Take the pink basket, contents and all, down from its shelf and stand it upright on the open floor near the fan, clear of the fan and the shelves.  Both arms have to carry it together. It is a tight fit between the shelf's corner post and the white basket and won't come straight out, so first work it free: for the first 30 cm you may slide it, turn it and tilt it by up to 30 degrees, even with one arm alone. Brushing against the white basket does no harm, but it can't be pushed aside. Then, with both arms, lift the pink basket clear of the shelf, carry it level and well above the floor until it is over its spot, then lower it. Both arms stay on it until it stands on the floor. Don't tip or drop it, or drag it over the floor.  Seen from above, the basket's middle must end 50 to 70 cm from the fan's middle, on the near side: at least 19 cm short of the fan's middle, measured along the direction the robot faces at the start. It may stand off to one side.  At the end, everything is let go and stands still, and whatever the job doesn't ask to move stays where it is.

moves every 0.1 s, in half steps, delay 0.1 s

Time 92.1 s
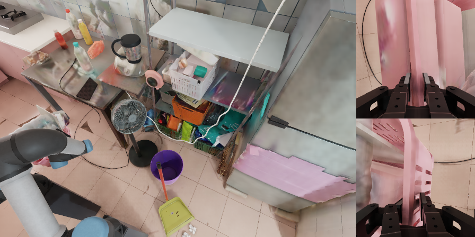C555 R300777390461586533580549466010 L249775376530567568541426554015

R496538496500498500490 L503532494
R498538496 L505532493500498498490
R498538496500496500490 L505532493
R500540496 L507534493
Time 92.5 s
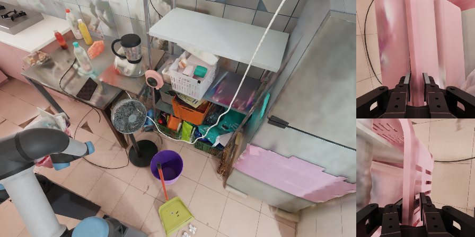C555 R300782390461586533581549467010 L249781375528567569540426555015

R499540494 L505534493
R500540496 L507534493500498500490
R500538496500498500490 L507532493
R500540496 L507532493
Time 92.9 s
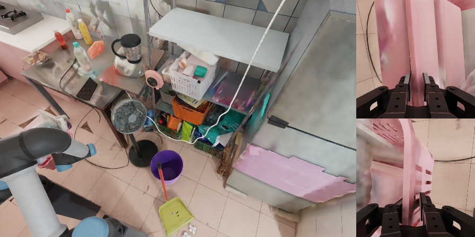C555 R300788389461586532581549468010 L250787374527567569539427555015

R500538496500496500490 L505532493
R500540496 L505532493500498498490
R500540496 L508532495
R500540496 L508534495
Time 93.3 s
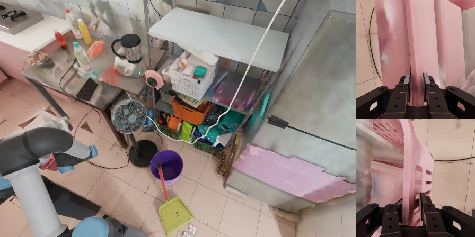C555 R300794389461586532582549469010 L250792373526567570538427556015

R502540496 L508534495
R499540494500498500490 L507534493
R500540496 L508532495502500498490
R500540496500496502490 L508532495
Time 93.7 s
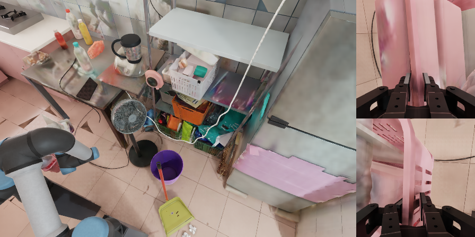C555 R300800389461586532582549470010 L250799372526567570538427556015

R500540496 L508532495500498498490
R500540496 L508532495
R500540496 L506532495
R500540496 L506532495
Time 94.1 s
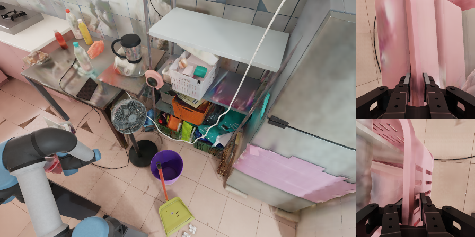C555 R300806389460586532582549471010 L251804371525567570538427557015

R501540494 L508534495
R502540496 L508534495
R502540496500498500490 L508534495502498498490
R500538498 L508532495
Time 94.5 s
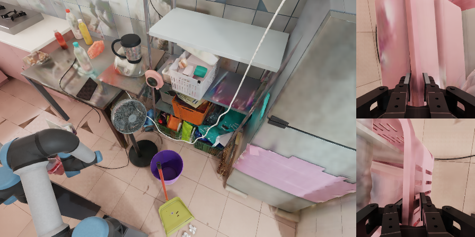C555 R300812388460586531582549471010 L251810371525567570537427557015

R502538496 L508532497
R500540496 L506532497
R500540496 L506532497
R500540496 L506534497
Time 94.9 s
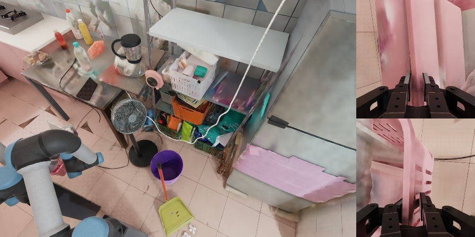C555 R300818389460586531582549472010 L251816371525566571537426557015

R502540496498498500490 L508534497
R502540496 L508534497
R502540496 L508532495
R500540496 L508532495
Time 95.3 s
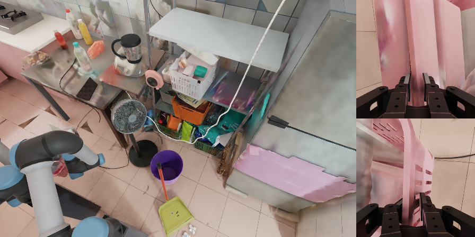C555 R301824388459586530583549472010 L251822370525566571537426557015

R500540496 L508532495500500498490
R502540496 L508534497
R501540494 L508534497
R502540496 L506534499
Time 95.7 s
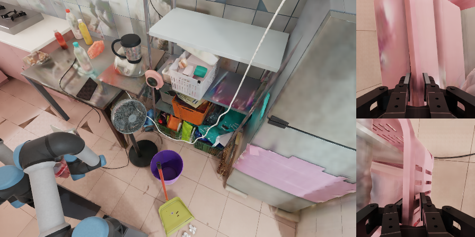C555 R301830388459586530583549472010 L251828370524566571536426557015

R500540496 L506534497
R502540496 L506534497
R502540496500498500490 L508534497
R502540496 L508534497500500498490
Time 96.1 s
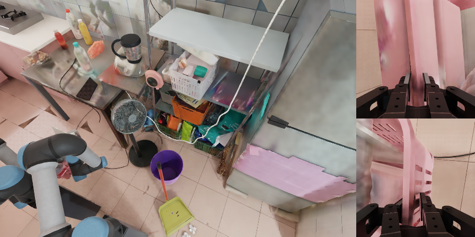C555 R301836388459586530583549472010 L251834370524566571536426557015

R502540496 L508534497
R501542494 L508534497
R501540494 L506534497
R501542494 L506534497
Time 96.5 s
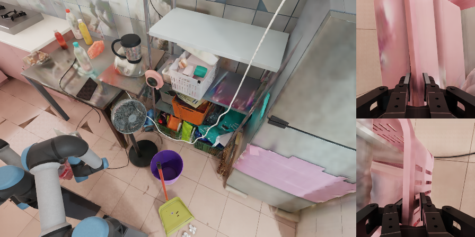C555 R301842389459586530583549473010 L252840370524566571536426557015

R501542494 L508534497
R502542496 L508534497
R501540494 L508534497
R501540494 L508534497500500498490
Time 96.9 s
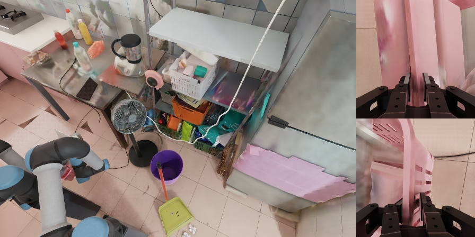C555 R301848389459586530583549473010 L252846370524566571536426557015

R501540494 L508534497
R501542494 L508534497
R501540494 L508534497
R501542494 L508534497
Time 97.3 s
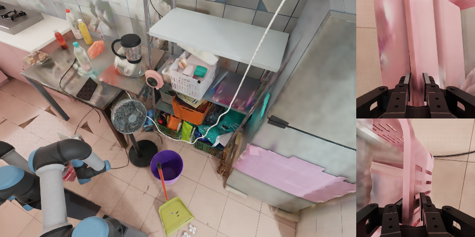C555 R301853389459586530583549473010 L252852370524566571536426557015

R501540494 L508534497
R501542494 L508536497
R503540492 L508536497
R501542494 L508536497
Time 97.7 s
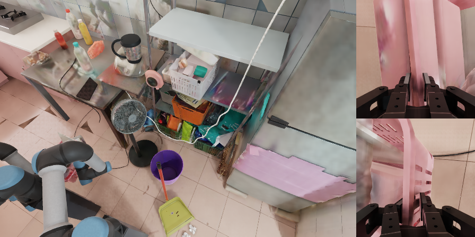C555 R301860389459586530583549473010 L252858370524566571536426557015

R501540494 L508534497
R501540494 L508534495
R503540492 L508534495
R503540492 L508534495
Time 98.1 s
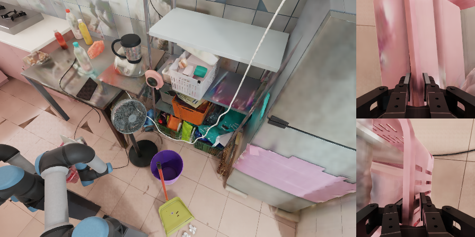C555 R301865389459586530583549473010 L252864370524566571536426557015

R501540494 L508534497498500498490
R501540494 L508536495
R501542494 L508536495
R503542492498498500490 L508536495
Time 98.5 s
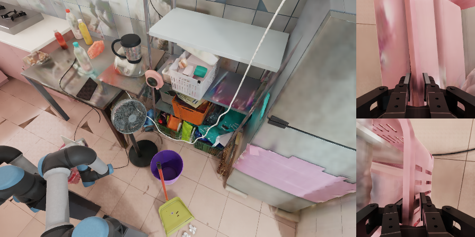C555 R300871389459586530583549473010 L252870370524567571536426557015

R501540492 L508534495
R503540492 L508534495
R501540492 L508534495
R503542492 L508536495
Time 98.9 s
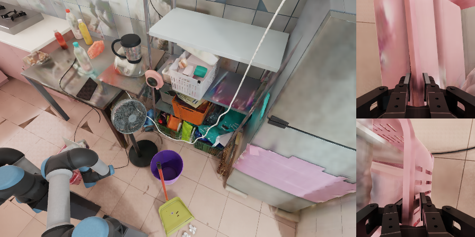C555 R300877389459586530583549474010 L252875370524567571536426557015

R503542492 L508536495
R503542492 L508536495
R501540492 L508536495
R501542492 L507536493
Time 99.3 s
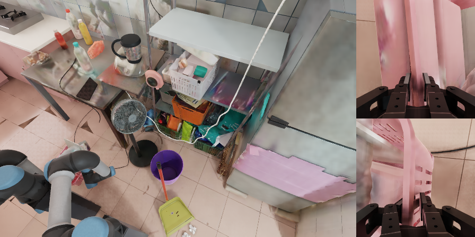C555 R300883389459586530583549474010 L252882370524567571536426557015

R501540490 L507534493
R501540490 L507534493
R503540490 L508534495
R503542490 L508536495
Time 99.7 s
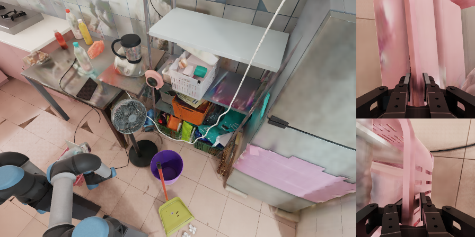C555 R300889389459586530583549474010 L252887369524567571536426557015

R503542490 L508536495
R501542490 L507536493
R501542490 L507534493
R501540490 L507534493
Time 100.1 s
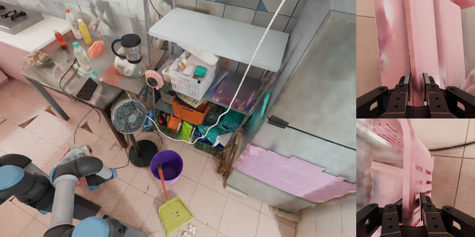C555 R300895388459586530583549474010 L251894369524567571536426557015

R503540490 L508534495
R503540490 L508536495
R503542490 L507536493
R503542490 L507536493500498500490
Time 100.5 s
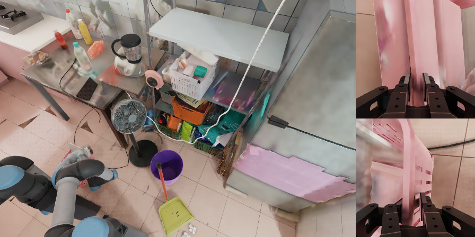C555 R300901388459586530583549474010 L251899369524567571536426557015

R501542490 L507534493
R503540490 L507534493
R503540490 L507534493
R503540490 L507534493
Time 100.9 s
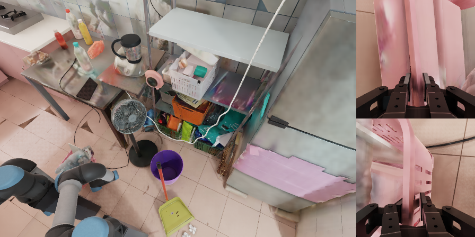C555 R300907388459586530583549474010 L251905369522567571536426558015

R503538490 L508532495
R503530490 L508524495
R503526490 L507522493
R503526490 L507520493
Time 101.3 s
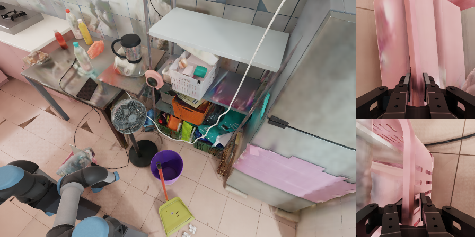C555 R300911388459586530583549474010 L251910369522567571536426558015

R503528490 L509522493
R503526492 L510520495
R503524490 L510520495
R503522490 L507518493
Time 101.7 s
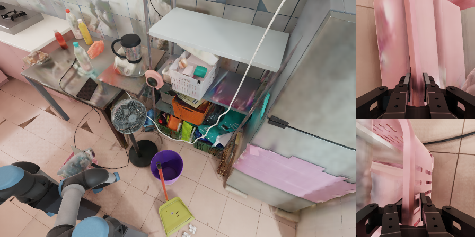C555 R300915388459586530583549474010 L251913369522567571536426558015

R503522490 L509516493
R503520492 L507514493
R503518492 L510512495
R503516490 L510512495
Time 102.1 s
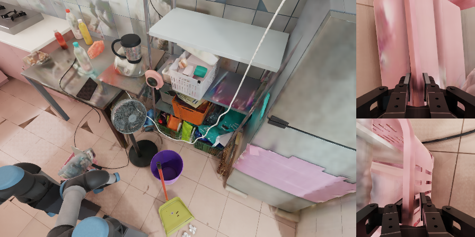C555 R300917388459586530583549474010 L251915369522567571536427558015

R503516492 L510510495
R503516490 L509510493
R503516492 L509510493
R503514490 L509510493
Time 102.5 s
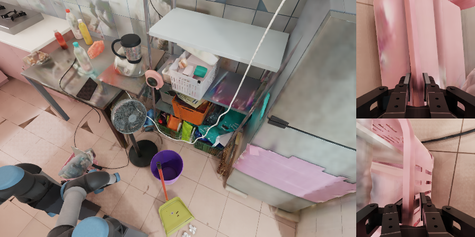C555 R300918388459586530583549474010 L251917368522567571536427558015

R503514492 L510508495
R503512492 L510508495
R503512492 L508508495
R503514490 L510508495
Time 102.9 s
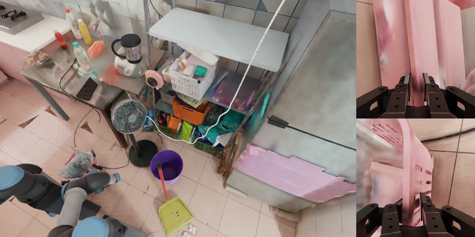C555 R300920388459586530583549474010 L251918369522567571536427558015

R503512492 L510508495
R503514492 L509508493
R503512490 L509508493
R503514492 L509508493
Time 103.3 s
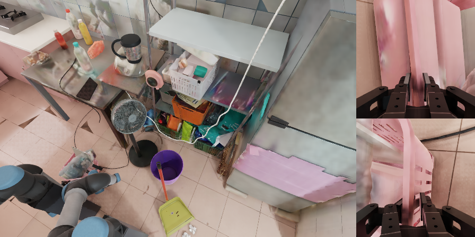C555 R300921388459586530583549474010 L251919368522567571536427558015

R503512492 L510508495
R503512492 L510506495
R503508490 L510504495
R503508492 L510502495
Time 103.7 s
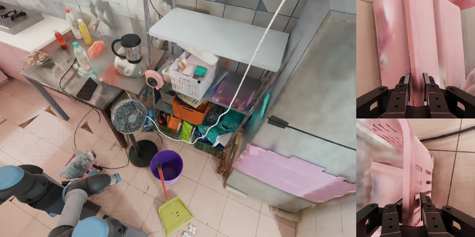C555 R300921388459586530583549474010 L251919368522567571536427558015

R503508492 L510502495
R503506492 L508502495
R503506492 L510502495
R503506492 L510502495
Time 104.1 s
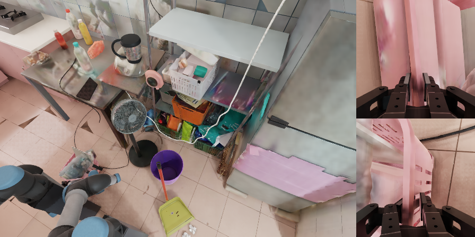C555 R300922387459586530583549474010 L251920368522567571536427558015

R501506494 L508502495
R503506492 L508502495
R503506492 L510502495
R503506492 L510502495
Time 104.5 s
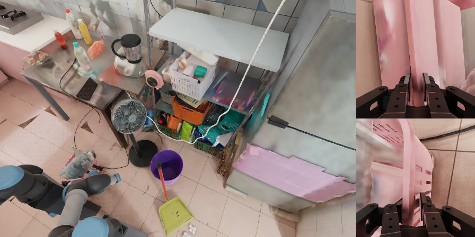C555 R300922387459586530583549474010 L251920368522567571536427558015

R503506494 L510502495
R503504494 L508502495
R503506494 L508500495
R501510492 L507504493
R499514490500500502490 L505508493
R501518488 L505510491
R501520488 L505510491
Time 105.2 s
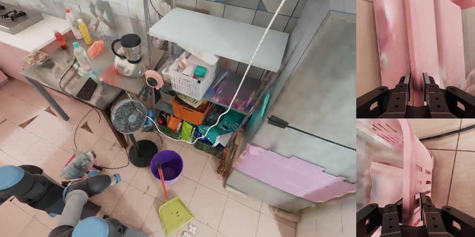C555 R300923387458586530583550474010 L251920368522567571536426558015

R503516488 L507508491498502500490
R503516488 L507508491
R503516486498500502490 L507508491
R501516488 L507510491
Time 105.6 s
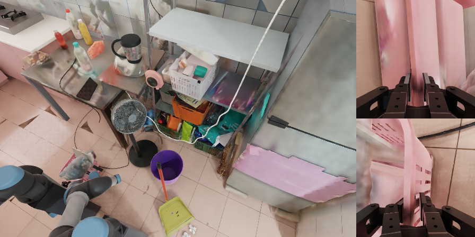C555 R299924387457585530582550474010 L251921368522567571537427558015

R503516488 L507510491
R505516490 L509510493500500500490
R500500500 L500500500
R500500500500500500491 L500500500
